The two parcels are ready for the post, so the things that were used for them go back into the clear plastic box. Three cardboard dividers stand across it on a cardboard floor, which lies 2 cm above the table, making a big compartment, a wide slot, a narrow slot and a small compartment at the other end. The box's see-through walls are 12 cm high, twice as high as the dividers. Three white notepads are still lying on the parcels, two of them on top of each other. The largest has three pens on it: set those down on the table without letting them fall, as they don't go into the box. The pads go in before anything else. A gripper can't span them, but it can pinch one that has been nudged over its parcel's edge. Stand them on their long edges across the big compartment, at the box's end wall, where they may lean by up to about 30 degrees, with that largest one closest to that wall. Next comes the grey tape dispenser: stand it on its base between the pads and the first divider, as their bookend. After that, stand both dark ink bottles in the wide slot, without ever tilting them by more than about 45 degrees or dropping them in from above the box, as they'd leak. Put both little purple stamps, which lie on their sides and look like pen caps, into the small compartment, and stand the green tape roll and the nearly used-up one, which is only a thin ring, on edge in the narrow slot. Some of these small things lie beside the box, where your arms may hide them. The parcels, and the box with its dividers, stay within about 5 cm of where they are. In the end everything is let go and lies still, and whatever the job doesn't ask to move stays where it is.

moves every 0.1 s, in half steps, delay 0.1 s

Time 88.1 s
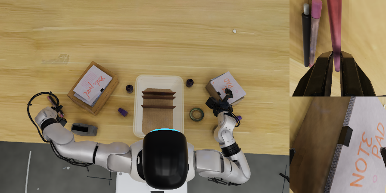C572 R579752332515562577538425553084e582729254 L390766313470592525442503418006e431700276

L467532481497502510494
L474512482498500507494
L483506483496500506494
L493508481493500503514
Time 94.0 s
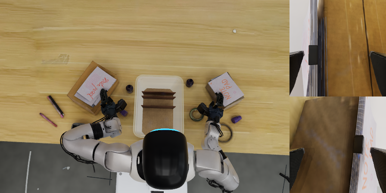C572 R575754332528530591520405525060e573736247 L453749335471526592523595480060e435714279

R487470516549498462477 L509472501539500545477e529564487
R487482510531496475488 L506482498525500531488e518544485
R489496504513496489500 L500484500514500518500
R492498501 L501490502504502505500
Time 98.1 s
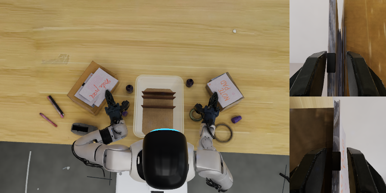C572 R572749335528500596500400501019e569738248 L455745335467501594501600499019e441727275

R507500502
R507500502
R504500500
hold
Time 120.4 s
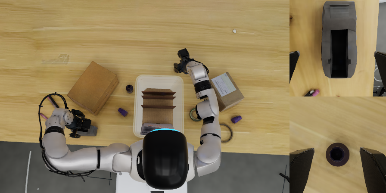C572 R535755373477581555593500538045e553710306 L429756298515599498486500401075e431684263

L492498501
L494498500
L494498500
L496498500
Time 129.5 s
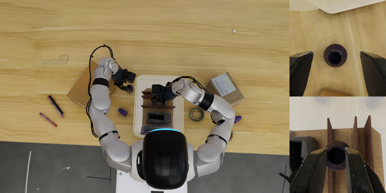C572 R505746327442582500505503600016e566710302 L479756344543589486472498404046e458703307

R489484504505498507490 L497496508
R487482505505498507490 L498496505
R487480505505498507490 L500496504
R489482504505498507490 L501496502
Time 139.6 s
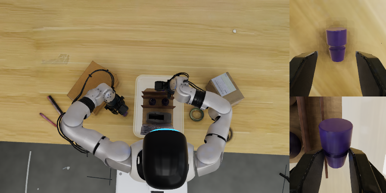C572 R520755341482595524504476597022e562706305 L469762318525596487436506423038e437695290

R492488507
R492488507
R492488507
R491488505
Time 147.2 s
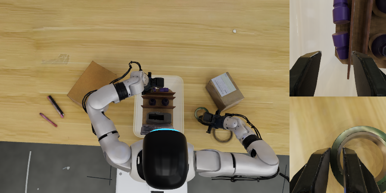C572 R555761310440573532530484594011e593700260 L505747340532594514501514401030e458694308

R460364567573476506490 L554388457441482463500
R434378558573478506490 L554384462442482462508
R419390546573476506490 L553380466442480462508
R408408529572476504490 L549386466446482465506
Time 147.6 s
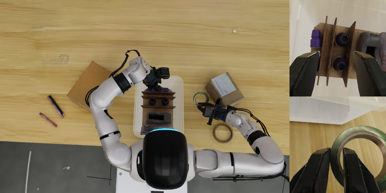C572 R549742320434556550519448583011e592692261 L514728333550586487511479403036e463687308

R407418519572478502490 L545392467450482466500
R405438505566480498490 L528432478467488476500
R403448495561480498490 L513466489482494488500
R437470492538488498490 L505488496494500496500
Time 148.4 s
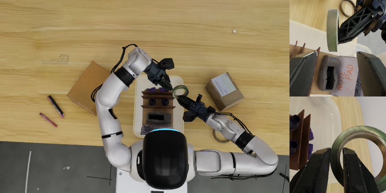C572 R528728323425528560508414550011e593702262 L521713329565571472514453413039e468682308

R495490498e499508498
R496490500
R496492500
R497496499
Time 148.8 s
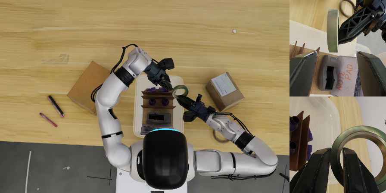C572 R527727322425527560508413549011e593703262 L521712328565571471513453413039e468682308

hold
hold
hold
hold
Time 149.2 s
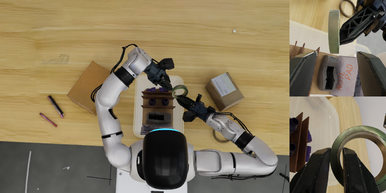C572 R527726322424527559508413549011e593703262 L521712328565571471513453413039e468682308

L516516496
L531532492502502499500
L539536489
L536530488
L521516494
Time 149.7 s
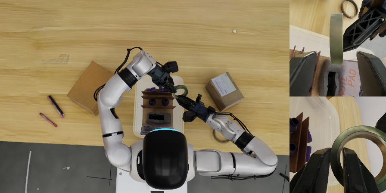C572 R527727322424527559508413549011e593703262 L525717328565571472513454412039e470685309

L509508495
L503502497497500499460
L503502497497500499460
L501502497497500499475
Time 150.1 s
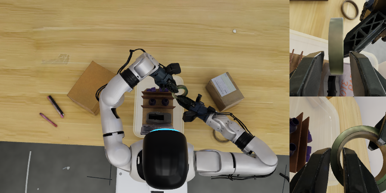C572 R527727322424527559508413549011e593703262 L527719327565571472513454412019e470686310

L501502497497500499488
L501502497499500498488
L502500499499500498488
hold
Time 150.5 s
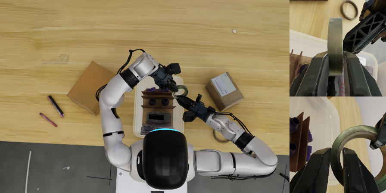C572 R527727322424527559507413549011e593703262 L527719327565570472513453412013e470686310

hold
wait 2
R500498500503500501515
R500498500502500499515
R500500500500500500512
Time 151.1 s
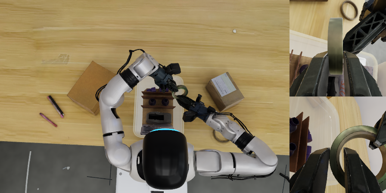C572 R527726322424526560508413549018e593703261 L527719327565570472512453412013e470687310

hold
hold
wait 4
R521492483
R545484466
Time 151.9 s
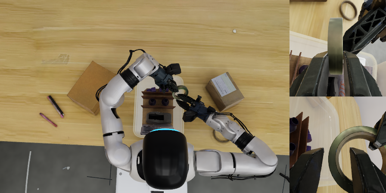C572 R528727322425527560507413549025e593701261 L527719327565570471512453413013e470686310

R546490465488510518500 L464520512516508513490
R528488485481518535500 L425540523531516524490
R538494494478530537500 L403556531543522533490
R562548472456534524500 L403558527545526534490
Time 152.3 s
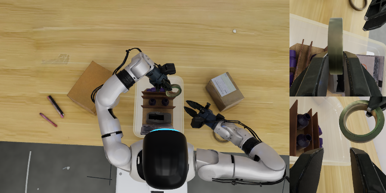C572 R536729316427528562520421558025e592692255 L519722330559578477512464408012e466686309

R577564460451536517500 L406560528545526534490
R576560458452534514500 L408558529545526532490
R580560452449534513500 L438558522536522527490
R580558447447536514500 L463558514528520521490
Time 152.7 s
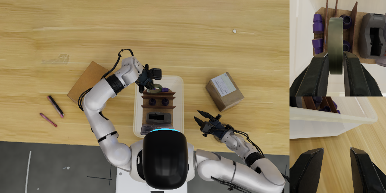C572 R549741308438542566541445573025e591693244 L503732335541591492503490401012e457686306

R583556442448538516500 L487554505515512511490
R584554440450540515500 L491550505508504505490
R584556440449540513500 L498530505
R581560438447542514500 L500512504
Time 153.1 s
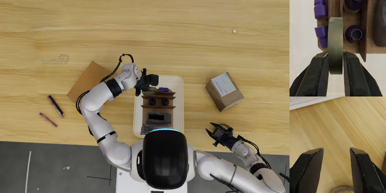C572 R563751297448559562560473575025e589691239 L499741335535594497497498400012e454690305

R563566452450540511500 L501502504
R546574459452536508500
R525552471467524504500
R515530477480514503500
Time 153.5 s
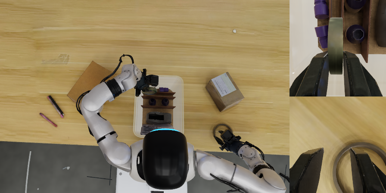C572 R573761292456571555575495566025e589690240 L500742335535594498497499400012e454690305

R506512483490508502500
R504508488494504502500
R502506489
R503504490
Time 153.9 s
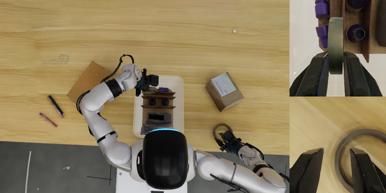C572 R574763290458574553577499564025e589691241 L500742336534594498497499400012e454690305

R502502493
R500502496
hold
hold
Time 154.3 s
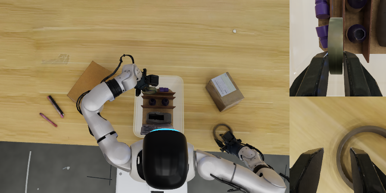C572 R574764289458574552578500563025e589691241 L500742336534594498497499400012e454690305

hold
hold
R503520497 L498504501500502500490
R504542494 L499508503500504500490
R503546490 L499520503
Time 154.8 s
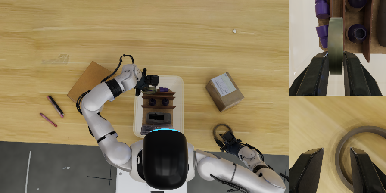C572 R574765290458573554579499562025e589693241 L499742336534594498497500400012e454691306

R498544479493498498500 L500528500
R499528481492498497500 L500532500
R499514487495498498500 L501530502
R501506491497498497474 L501530502
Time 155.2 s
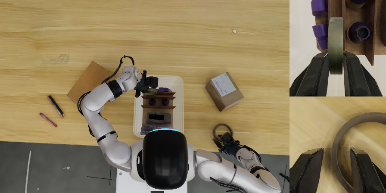C572 R574771289458573554579500561025e589698240 L499748336534594497495499400012e454693306

R500502496499498498474 L499530503
R500502496499498498488 L500532500
R500502496 L500532500
L500520500
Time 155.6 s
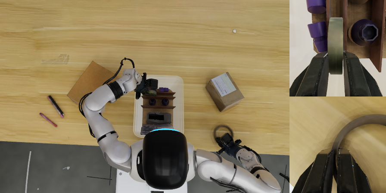C572 R574771289458574553579500561004e589698240 L499754336534594497496499400012e455697306

L501506502
L501500502500502500514
L501500502500502500509
L500500500500502500506
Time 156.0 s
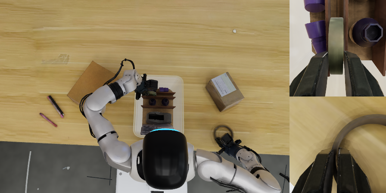C572 R574771288458574553579500562004e589698240 L499755336534594498495499400018e455698306

hold
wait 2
R494474507510492498497
R486448514522484496497
R461426543543474494497 L504464500494496496500
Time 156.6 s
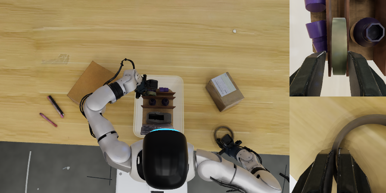C572 R574770287459575552577499563004e589697240 L499755336534594498495499400021e455697306

R440418573558468495497 L508430499489492494500
R422420582562466495497 L536398493476484482500
R417422579559466497497 L556388485464480473500
R413422574558466495497 L573386478457476467507
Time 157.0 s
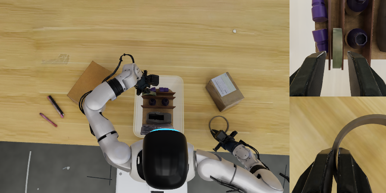C572 R565758297451559564564475572004e589695240 L502743335539592491499491400021e457692307

R413422570557466493497 L577384477457476465507
R413422564556466489497 L577384477457476465514
R411422558553468488497 L577382477457476465510
R412420549552468484497 L567394478462480468508
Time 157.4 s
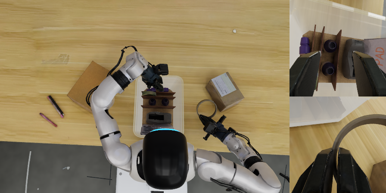C572 R551745310441540570547447570004e591700244 L516723332558578477507467406034e464686308

R412416545552470484497 L557406480465484471500
R419420534547472484497 L534444487478490483500
R425424527543474483497 L515472494488494492500
R451454512526484490497 L504492499495498498500
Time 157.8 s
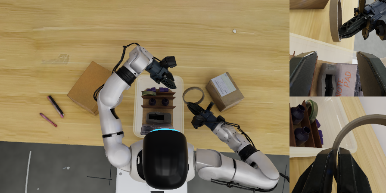C572 R537731319432525569528423557004e592703250 L524710329570565470509451414039e470682309

R475480501511492496497 L504494499
R492496495 L504496499
R492490497
R490488497503496503497
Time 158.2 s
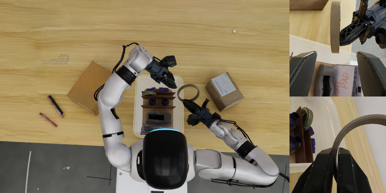C572 R533728320430524568523418553003e592703253 L524709329570564469509449414039e470682309

R491486499505496502497
R493490498
R495494498
R497496499
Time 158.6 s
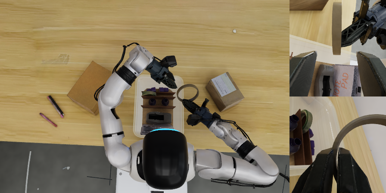C572 R532727320429523567523418552003e592703254 L524709329570564469509449414039e470682309

hold
hold
hold
hold
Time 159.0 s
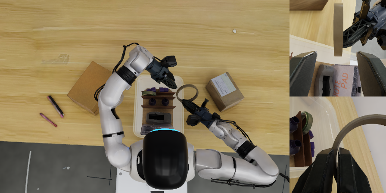C572 R532727319429522567523417552003e592703254 L525709329570564469509449415039e470682309

L516514492502500499500
L534530483504502499500
L541532478
L539526479
L524514489
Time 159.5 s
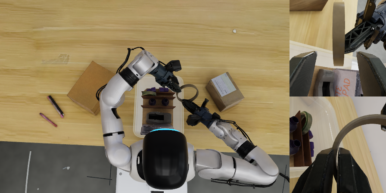C572 R532727319429522567523417551003e592703254 L529714327570565470509450414039e471685310

L510504494
L502500499501500497460
L501500497501500497460
L501500497501500497475
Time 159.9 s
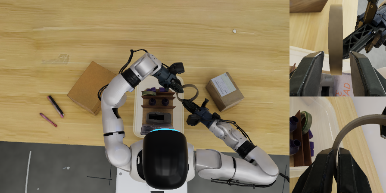C572 R532727319429522567523417551003e592703254 L532715326570565471509451413019e472686310

L501498497499500498488
L502498499499502498489
L502498499499502498489
hold
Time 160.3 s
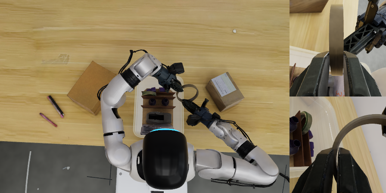C572 R532727319429522567523417551003e592703254 L531715326571565471509451413012e471687310

hold
hold
hold
R500500500498500501521
R500500500498500501521
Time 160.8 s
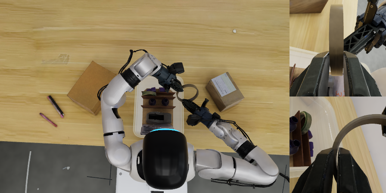C572 R532727319429522567523417551006e592703254 L532715326571564470508451413012e471687310

R500500500498500501514
L497502503
L497502503
L497502503
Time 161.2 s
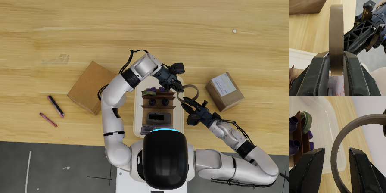C572 R532727319429522567523417551023e592703253 L532715325571564469507451413012e472687310

hold
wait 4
R521494481
R539488463
R576490469502496499500 L467502515519504504490
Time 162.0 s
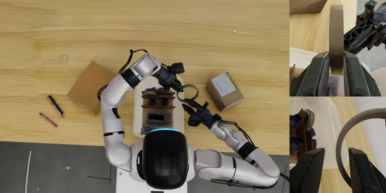C572 R535728317430525567523419554023e592702252 L532715325571564470508451413012e471687310

R603492490504494499500 L437504531537510507490
R606484515508496499500 L426524537551516510490
R599476528510500503500 L438544533553520514490
R560478522508502503500 L455566528551520515490
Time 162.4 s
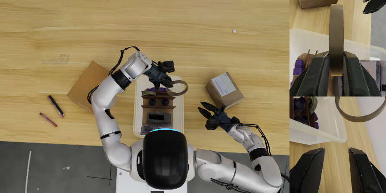C572 R551727316429525566521418553023e591698246 L521717331567572482507470405012e463686308

R529492508 L468578528551518515490
R507502497 L485574517537516512490
L497560508526512507490
L503550503514506503490
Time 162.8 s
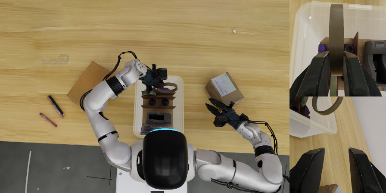C572 R556725318429522566522417551023e592698248 L515731335559580495500495400012e457692307

L504546500506504500490
L503526503
L505508502
L505498502
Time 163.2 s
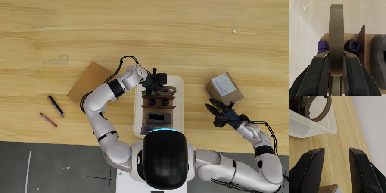C572 R556725318428522566522417551023e592698248 L515738335558581497497498400012e456695307

L504498500
L504498500
L504498500
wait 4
L501502504
L502508506500504500490
L501518504
